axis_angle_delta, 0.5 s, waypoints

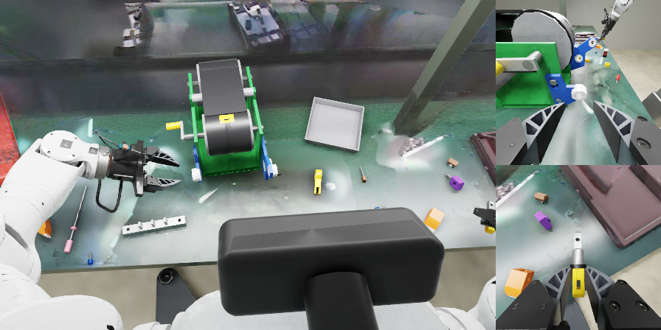R 281 -571 54, 37 -19 -91, -46 -89 0, 16. L 441 208 107, 8 -86 -50, -99 -10 1, 56. Camera 11 48 872, 50 -3 -87, -5 -100 0

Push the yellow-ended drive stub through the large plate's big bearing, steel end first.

right position: 10.2 9.8 0.2; rotation: -0.18 -0.22 0.96 33.3; gripper: 0.0
left position: 0.0 0.0 0.0; gripper: 5.6
